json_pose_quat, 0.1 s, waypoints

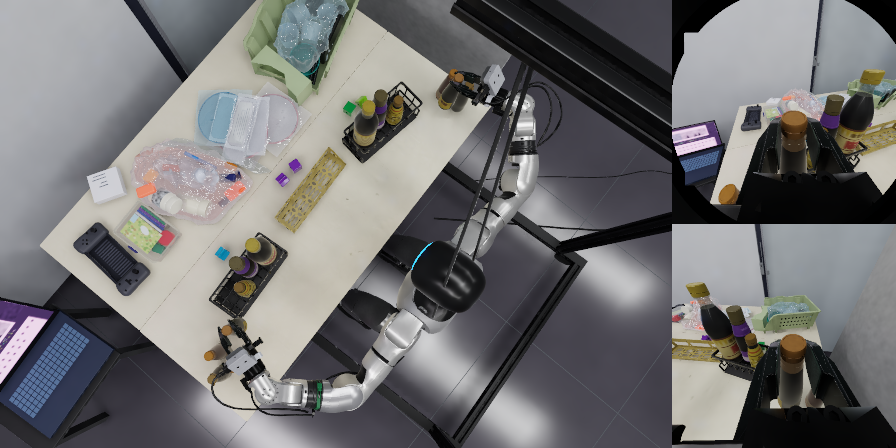R 266 -444 263, 98 13 -15, 13 -99 0, 23. L 324 383 264, 96 -27 -4, -27 -96 -1, 24. Camera 157 174 1410, 10 -12 -99, -78 -62 0
{"right": {"position": [0.266, -0.444, 0.263], "rotation": [0.042, -0.757, -0.050, -0.650], "gripper": 0.023}, "left": {"position": [0.324, 0.383, 0.264], "rotation": [0.091, 0.716, -0.100, 0.685], "gripper": 0.024}}

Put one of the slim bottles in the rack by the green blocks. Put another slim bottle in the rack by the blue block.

{"right": {"position": [0.316, -0.419, 0.267], "rotation": [0.023, -0.763, -0.028, -0.646], "gripper": 0.000}, "left": {"position": [0.371, 0.365, 0.267], "rotation": [0.079, 0.726, -0.088, 0.677], "gripper": 0.000}}
